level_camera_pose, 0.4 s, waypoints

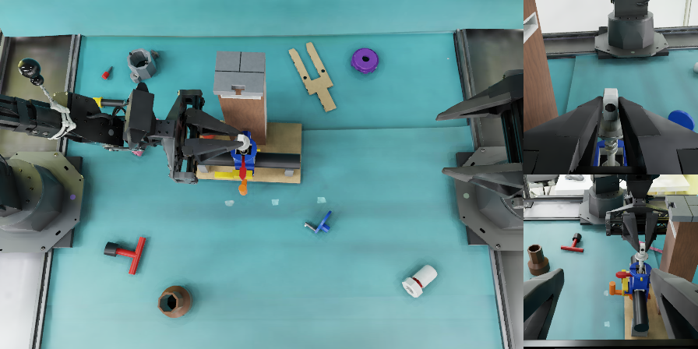R 210 437 156, -98 18 1, 1 0 100, 60. L -55 608 228, 100 -1 -5, -5 3 -100, 9. Camera 784, -2 96 26, 100 2 0
R552609289402518501501500600060 L486652307600499495495503400009

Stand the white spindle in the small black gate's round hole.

L486654307600499495495503400000
